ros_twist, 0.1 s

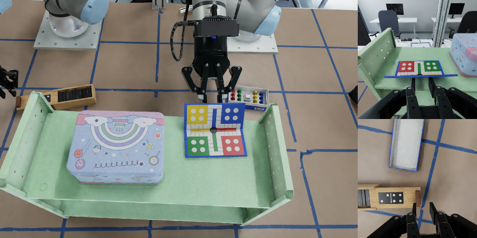R 398 -470 89, 0 1 -100, 21 -98 0, 30. L 576 139 310, 88 4 -47, 4 -100 0, 30. Camera 889 38 807, -49 5 -87, 1 100 5

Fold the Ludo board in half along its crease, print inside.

right_twist: {linear: {x: 0.000, y: 0.000, z: 0.000}, angular: {x: 0.00, y: 0.00, z: 0.00}}
right_gripper: {position: 0.029}
left_twist: {linear: {x: 0.122, y: 0.003, z: 0.002}, angular: {x: -0.02, y: 0.62, z: 0.00}}
left_gripper: {position: 0.029}
